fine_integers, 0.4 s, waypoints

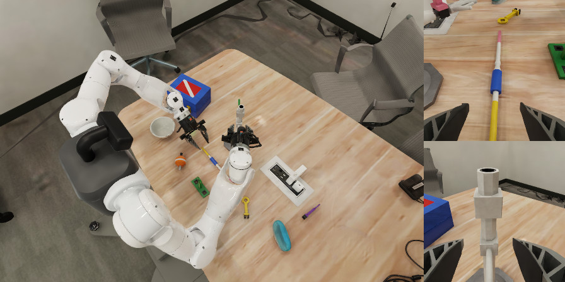R 505 -36 241, 63 70 -34, 74 -67 0, 51. L 384 77 69, 7 -81 -58, -100 -6 -3, 51. Camera 44 -447 1146, 31 41 -86, 79 -61 0
50455,-3593,24107,-20561,-9138,-14423,5068,38375,7705,6923,17032,-16274,9109,5073

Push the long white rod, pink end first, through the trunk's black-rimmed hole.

50442,-3591,24136,-20560,-9146,-14427,5032,38640,6716,6297,16807,-16446,8558,4990
